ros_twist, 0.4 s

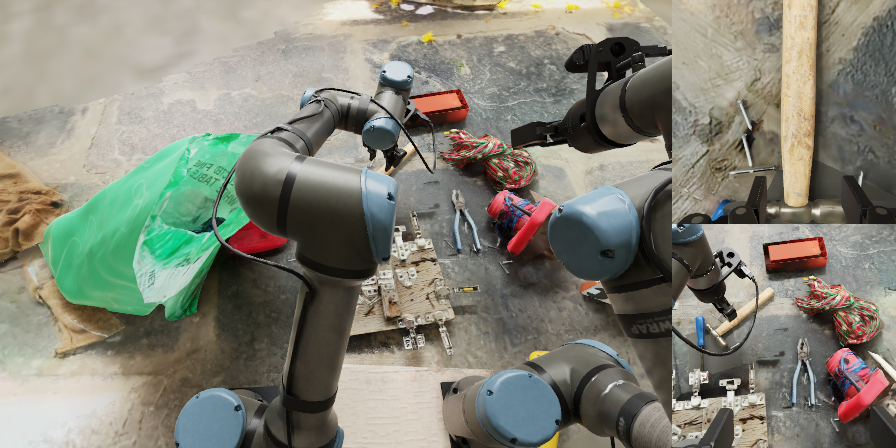R 378 -307 504, 49 1 -87, 2 -100 0, 88. L 659 -115 92, 0 0 -100, -72 -70 0, 53. Camera -26 53 1012, 47 -3 -88, -6 -100 0

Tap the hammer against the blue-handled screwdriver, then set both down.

right_twist: {linear: {x: 0.000, y: 0.000, z: 0.000}, angular: {x: 0.00, y: 0.00, z: 0.00}}
right_gripper: {position: 0.088}
left_twist: {linear: {x: 0.029, y: -0.026, z: -0.038}, angular: {x: 0.00, y: 0.00, z: -0.01}}
left_gripper: {position: 0.060}
